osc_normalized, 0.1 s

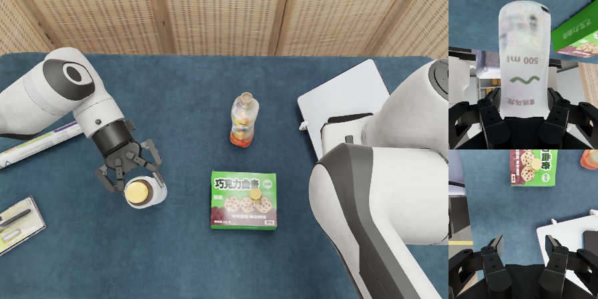R 340 -217 279, 0 0 -100, 100 6 0, 56. L 331 175 158, -71 -57 -41, 58 -80 11, 60. Camera 147 -8 863, 38 3 -92, 8 -100 1

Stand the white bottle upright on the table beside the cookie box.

[0.000, 0.000, 0.000, 0.000, 0.000, 0.000, -0.31, 0.005, -0.016, -0.006, 0.000, 0.059, 0.029, 0.51]
